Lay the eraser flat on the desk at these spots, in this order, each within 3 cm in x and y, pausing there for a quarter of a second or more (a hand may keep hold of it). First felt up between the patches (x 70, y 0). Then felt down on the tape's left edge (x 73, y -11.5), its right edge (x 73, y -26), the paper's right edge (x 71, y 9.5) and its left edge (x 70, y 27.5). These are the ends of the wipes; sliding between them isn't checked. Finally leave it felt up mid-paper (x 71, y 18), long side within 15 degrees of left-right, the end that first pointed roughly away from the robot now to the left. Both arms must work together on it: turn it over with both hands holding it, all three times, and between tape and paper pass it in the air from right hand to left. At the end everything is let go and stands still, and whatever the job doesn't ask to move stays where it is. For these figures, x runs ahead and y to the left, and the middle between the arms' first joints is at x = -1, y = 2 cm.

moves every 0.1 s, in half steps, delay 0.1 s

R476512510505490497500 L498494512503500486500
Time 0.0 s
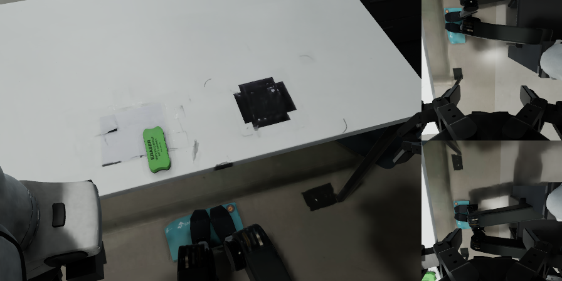C559 R575617298500600497525497403085e603543184 L455618267502600495524495403085e481543154

R454526518511480494500 L498488524505500472500
R413550533521464487500 L496478546507502448500
R383574542526450482500 L491470563508504432500
R365592547526442478500 L488468575506506422500
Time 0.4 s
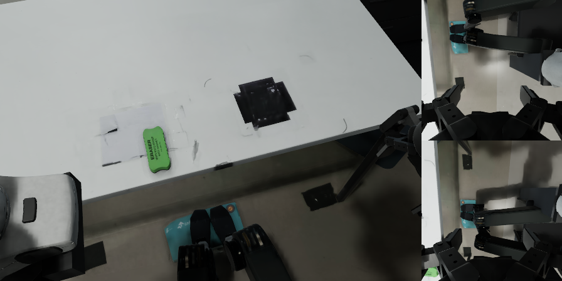C559 R565620303502600508536507407085e602542186 L455614270520598502524497403085e478541157

R361602550527438476500 L487468585505506418500
R362602554527438474500 L488470589503508417500
R363600559527438476500 L489470594505508418500
R363598559527440476500 L489470594504510420500
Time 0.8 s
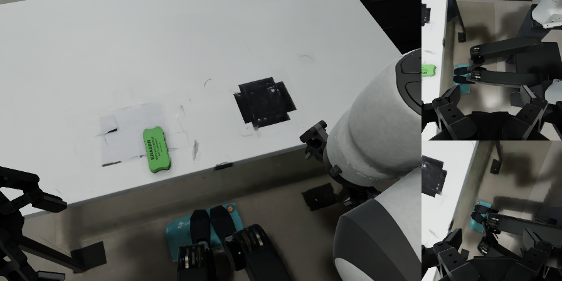C559 R543632310508596528564516425085e597538196 L453608280560580507521493402085e469537171

R361598558526442478500 L487468593506510420500
R357596557528444479500 L484468591508510420500
R354594563528444481500 L482468590508508422500
R350592566526444482500 L478470589510508423500
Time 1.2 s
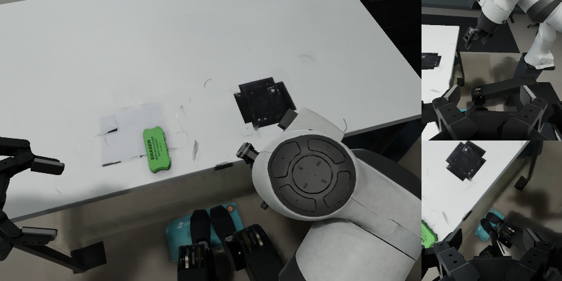C559 R521645318508586550588518456085e587535215 L452601293590542509515491402085e461537197

R345594569523444484500 L478472589510508423500
R341594571523444484500 L474474587512508423500
R337596572523444486500 L470476584512508421500
R335598570523446486500 L470482574513508431500
